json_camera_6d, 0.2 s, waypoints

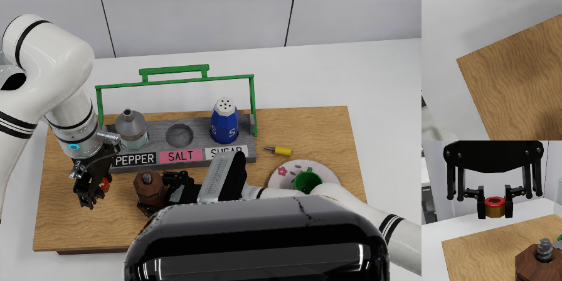R -100 93 903, -84 -3 54, 33 -82 47, 46. L -173 68 826, 0 50 86, 31 -82 48, 24. Camera 971, 0 -50 -87
{"right": {"position": [-0.100, 0.093, 0.903], "rotation": [-0.431, -0.576, -0.695, 0.330, -0.817, 0.473], "gripper": 0.046}, "left": {"position": [-0.173, 0.068, 0.826], "rotation": [-0.950, -0.270, 0.156, 0.311, -0.821, 0.478], "gripper": 0.024}}

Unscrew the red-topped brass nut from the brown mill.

{"right": {"position": [-0.100, 0.093, 0.904], "rotation": [-0.430, -0.572, -0.699, 0.329, -0.820, 0.469], "gripper": 0.002}, "left": {"position": [-0.203, 0.097, 0.856], "rotation": [-0.843, -0.466, 0.267, 0.538, -0.728, 0.425], "gripper": 0.000}}
